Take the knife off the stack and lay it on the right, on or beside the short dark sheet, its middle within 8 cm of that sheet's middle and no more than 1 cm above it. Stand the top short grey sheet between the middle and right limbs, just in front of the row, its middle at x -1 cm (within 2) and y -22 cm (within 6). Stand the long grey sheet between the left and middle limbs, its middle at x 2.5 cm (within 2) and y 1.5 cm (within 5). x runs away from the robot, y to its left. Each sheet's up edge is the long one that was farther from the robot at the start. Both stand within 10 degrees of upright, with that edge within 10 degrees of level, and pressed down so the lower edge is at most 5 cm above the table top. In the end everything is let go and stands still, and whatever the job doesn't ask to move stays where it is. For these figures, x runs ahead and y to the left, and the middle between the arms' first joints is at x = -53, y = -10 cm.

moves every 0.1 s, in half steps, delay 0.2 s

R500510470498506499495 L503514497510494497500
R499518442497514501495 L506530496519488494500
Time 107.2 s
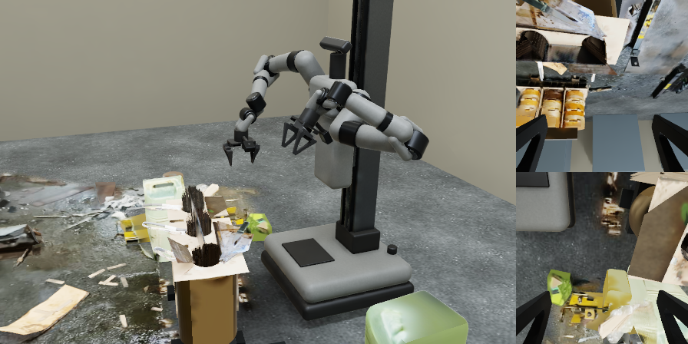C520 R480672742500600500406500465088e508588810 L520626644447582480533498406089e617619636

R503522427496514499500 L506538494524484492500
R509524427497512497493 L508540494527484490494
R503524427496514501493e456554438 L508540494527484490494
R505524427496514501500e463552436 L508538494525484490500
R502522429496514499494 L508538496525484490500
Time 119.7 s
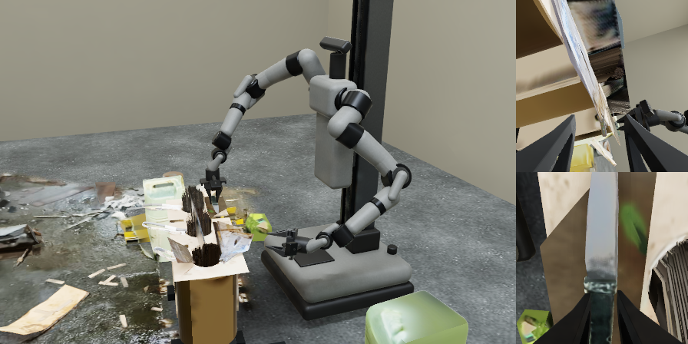C520 R452712735502599490402500480021e494601787 L503709651402497521508403522041e616658670

L490504528516494497500
L492504527514496496500
L491506526516494497500
L489506530518494498500
L489506530516494497500
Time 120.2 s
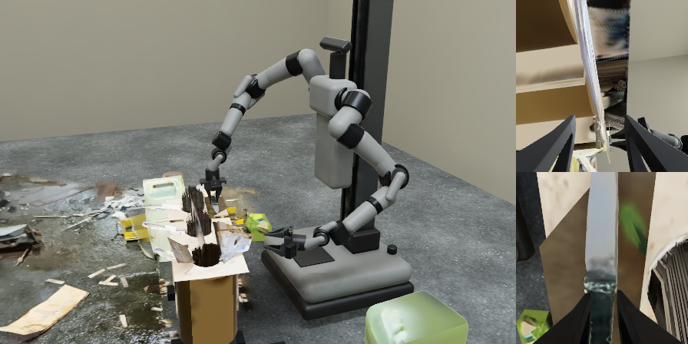C520 R452712735502599490402500480021e494601786 L500710652401499512502401511041e615660675

L488504528516494497500
L491502526513496498500
L494502523509500499500
L496502522506500500500
L495502520
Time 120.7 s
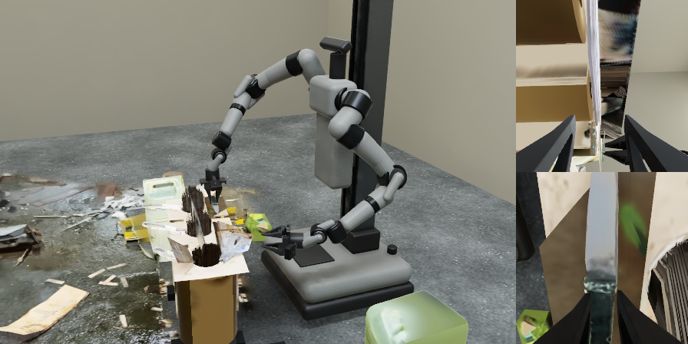C520 R452712735502599490402500480021e494601786 L499711654400501507499400503041e615661679

L497502520
L495502520
L499502510
L498500506
hold
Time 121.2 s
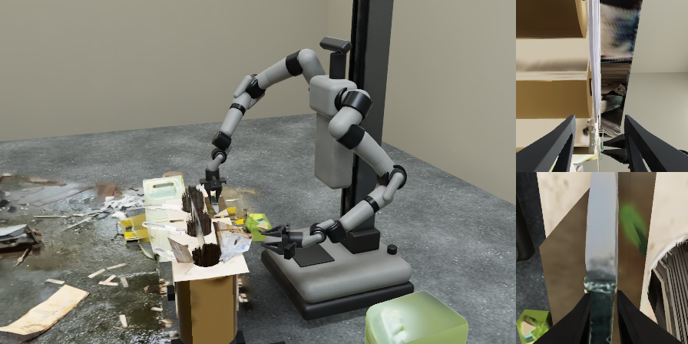C520 R452712735502599490402500480021e494601786 L498711656400500508500400501041e615662679

hold
hold
hold
hold
R502500501500500500516 L480502501
R502500501500500500516 L463502502
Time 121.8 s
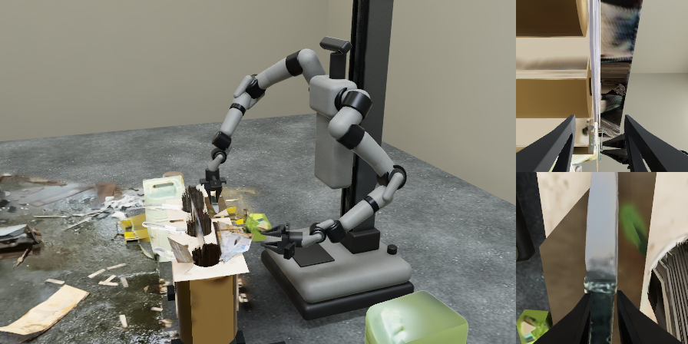C520 R452712735502599490402500480021e494601786 L498711657400500508500400501041e614662679

R500486500500500500515 L451500500500502500493
R497470501 L450498497497502501493
R497456501 L471500498
R495452507 L490502499
R497458509 L501506498
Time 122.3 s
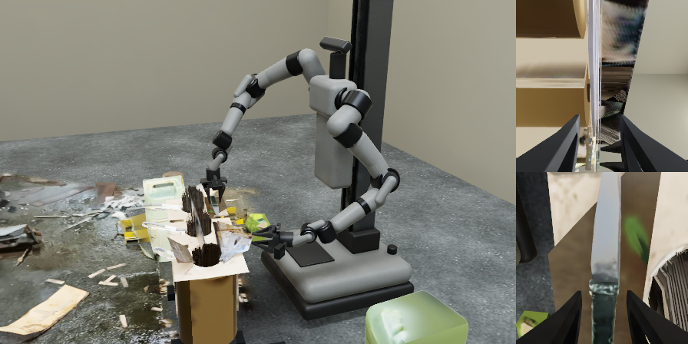C520 R453709733503599488403500478038e494600787 L489710658400499508501400499034e609664678

R500468506 L501506498
R500474506 L501506498
R500478506 L501506498
R499480508 L501504498
R500482506
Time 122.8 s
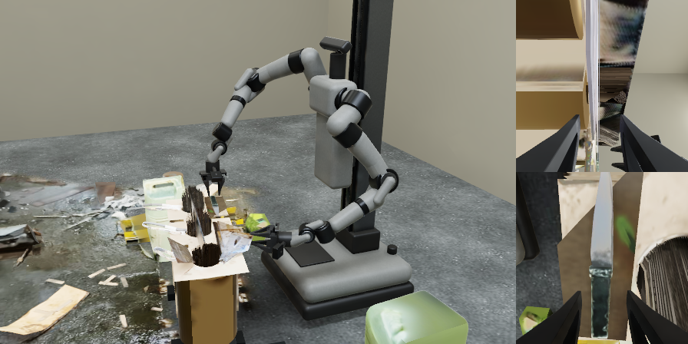C520 R452702733502599488403500478038e494595789 L489711658400500508500400500034e608664678

R502484507 Le504496489
R502484507 Le504496489
R501484509
R499486508
R500492506
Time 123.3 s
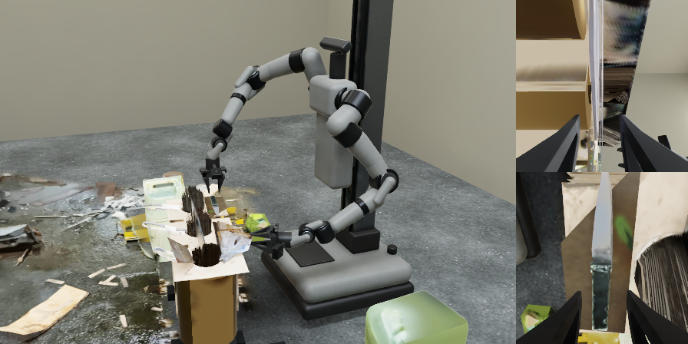C520 R452699733502599488403500478038e495593789 L489712658400500508500400500034e608664677

R502496507
R502496507
R502496507
R502496507
R501496504
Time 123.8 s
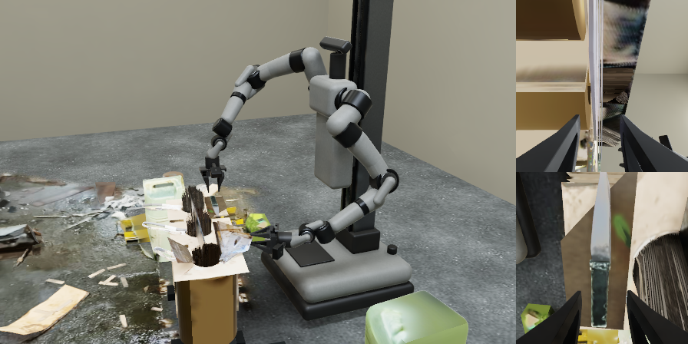C520 R452698733502599489402500478038e495592789 L489711658400500508500400500034e608664677

hold
hold
hold
hold
L500500500500500500467
L500500500500500500467
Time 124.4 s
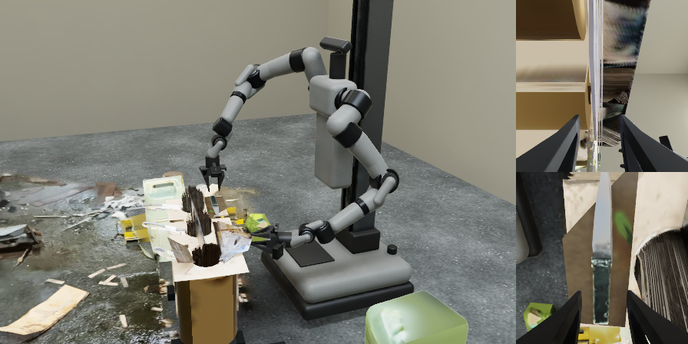C520 R452698734502599489402500479038e495592790 L489711658400500508500400500026e608664677

L500500500500500500482
hold
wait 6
R506460489497504490500 L521470512
R511420476495510483500 L543438522
R499404461492512482500 L530438536501498515499
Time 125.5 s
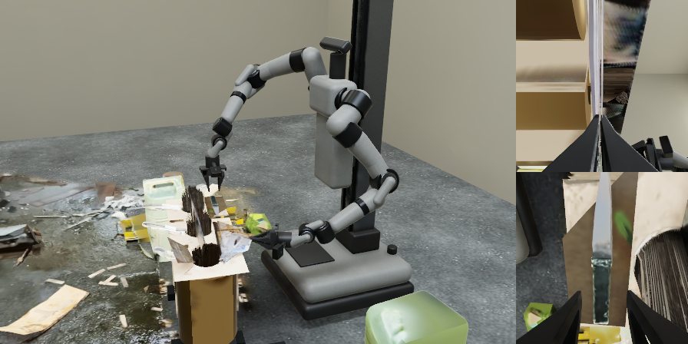C520 R455696734507599489402505480038e495590790 L489709659400499508501400500002e609663678

R497414454492512482500 L507458534501496526499
R508444454492514476500 L486456544503498533499
R512464447493516472500 L479452558504500536499e487508512
R506482460495510483500 L489472530501498522499e492502499
R510486459493508483496 L487472531501500522499
